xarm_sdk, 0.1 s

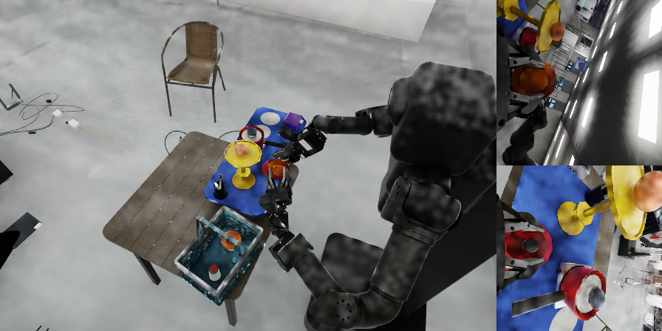R 475 -123 195, 71 15 -69, 22 -98 0, 47. L 405 70 360, 35 -90 27, -89 -23 40, 47. Camera 228 750 1192, 26 -60 -75, -92 -39 0
right.set_servo_cartesian([474.8, -122.7, 195.3, 179.6, -46.2, 12.8])
right.set_gripper_position(373)
left.set_servo_cartesian([404.8, 70.0, 360.1, 56.2, -61.0, 51.8])
left.set_gripper_position(374)

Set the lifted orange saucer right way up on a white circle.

right.set_servo_cartesian([470.1, -123.7, 201.9, 179.6, -46.2, 12.8])
right.set_gripper_position(377)
left.set_servo_cartesian([404.8, 69.9, 360.0, 56.0, -61.0, 52.0])
left.set_gripper_position(4)
